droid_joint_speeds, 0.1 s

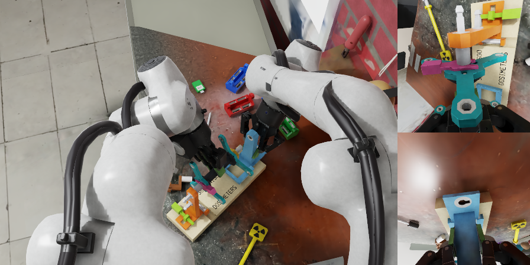R joints -14 35 5 -102 21 114 38, 571 -235 71, -27 42 -86, -85 -53 1, 35. L joints -28 28 5 -100 -32 109 -133, 495 -113 155, -41 -34 -85, 69 50 -53, 22. Camera 2 62 1208, 50 -13 -86, -25 -97 0

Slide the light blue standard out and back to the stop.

[0.02, -0.05, 0.02, -0.08, 0.02, 0.05, 0.02, 0.99, 0.00, 0.00, 0.00, 0.00, 0.00, 0.00, 0.00, 1.00]
